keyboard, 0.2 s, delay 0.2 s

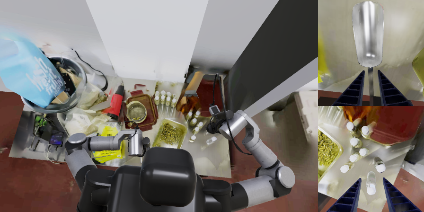R 304 1100 245, -9 97 24, 94 0 34, 46. L -102 1268 131, 1 100 0, 99 -1 12, 29. Camera 1293, 1 95 31, 100 -1 0

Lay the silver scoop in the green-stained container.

L> d1 r1
